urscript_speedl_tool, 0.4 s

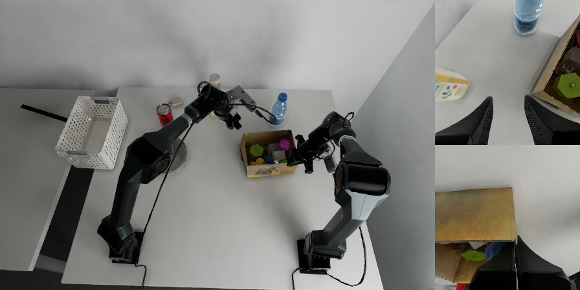R 256 847 441, -43 90 -6, 7 -3 -100, 3. L 46 790 600, 32 88 35, 60 10 -79, 43. Camera 939, -1 85 52, 100 1 0

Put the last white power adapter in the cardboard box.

speedl(in_tool([0.000, 0.000, 0.000, 0.00, 0.00, 0.00]), a=5) # right
rq_move(255) # right
speedl(in_tool([-0.041, -0.138, -0.019, 0.20, -0.04, -0.40]), a=5) # left
rq_move(26) # left
